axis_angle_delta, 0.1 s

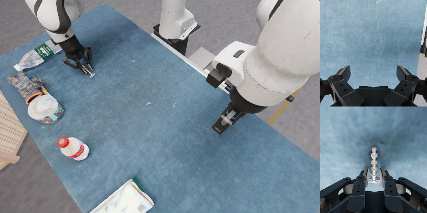R 491 -308 26, -2 36 -93, -100 -4 1, 22. L 338 294 253, -4 -1 -100, -100 -3 4, 85. Camera 590 308 661, -31 -34 -89, -74 67 0

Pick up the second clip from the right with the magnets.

right position: -0.2 0.5 1.7; rotation: 0.44 -0.15 0.88 2.2; gripper: 4.2
left position: 0.0 0.0 0.0; gripper: 8.5
